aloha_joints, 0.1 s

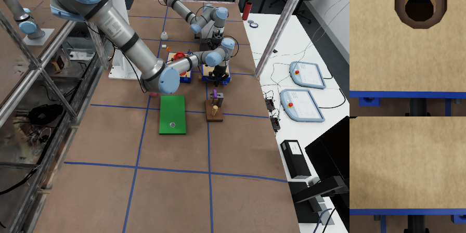R joints 48 -39 61 -80 123 -38, 661 -184 64, -1 0 -100, 100 -1 -1, 22. L joints -48 -143 -59 -103 -123 37, 664 175 64, 0 0 -100, -100 1 0, 22. Camera 421 -1147 986, -3 58 -82, 100 6 1
[-0.836, -2.493, -1.034, -1.803, -2.139, 0.652, 0.25, 0.842, -0.683, 1.063, -1.398, 2.141, -0.665, 0.25]

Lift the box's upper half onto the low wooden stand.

[-0.835, -2.496, -1.022, -1.813, -2.136, 0.651, 0.00, 0.841, -0.679, 1.052, -1.391, 2.138, -0.662, 0.00]
